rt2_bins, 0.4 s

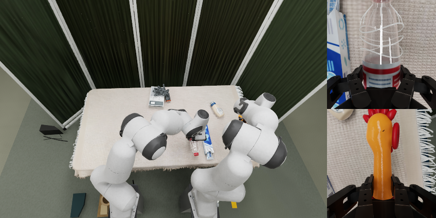R 409 -566 168, 0 1 -100, -18 -98 -1, 27. L 359 -223 66, -2 0 -100, -4 100 0, 59. Camera -148 38 1245, 54 -4 -84, -3 -100 3

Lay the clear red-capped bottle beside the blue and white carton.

0 128 128 128 128 128 128 255 128 128 118 129 129 128 196
